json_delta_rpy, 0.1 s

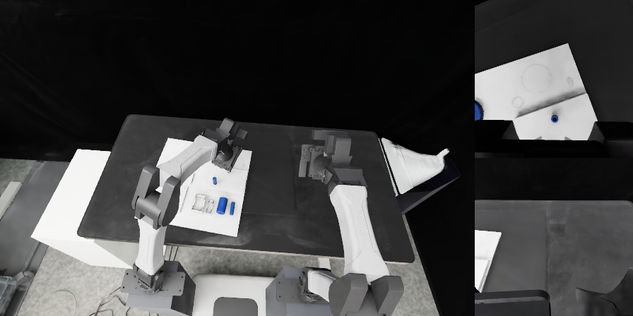R 332 -250 207, 72 1 -69, 1 -100 -1, 72. L 399 45 78, 37 -19 -91, -45 -89 0, 31. Camera -118 -5 913, 56 1 -83, 5 -100 3

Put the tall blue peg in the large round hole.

{"left": {"position": {"x": 3.1, "y": -2.2, "z": -5.7}, "grip": 0.43}}
